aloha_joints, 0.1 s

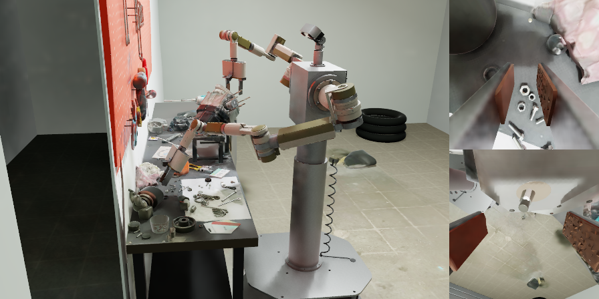R joints 28 12 -111 106 115 -5, 308 -480 360, -2 -2 -100, 66 -75 0, 84. L joints 20 108 -35 -41 71 -82, 697 32 58, 51 16 -84, 31 -95 1, 24. Camera 609 1837 867, -10 -93 -34, -99 11 0
[0.345, 1.892, -0.610, -0.717, 1.236, -1.437, 0.28, 0.493, 0.210, -1.930, 1.852, 2.002, -0.095, 1.00]

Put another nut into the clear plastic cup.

[0.395, 1.905, -0.571, -0.685, 1.198, -1.431, 0.26, 0.493, 0.210, -1.930, 1.852, 2.002, -0.095, 1.00]
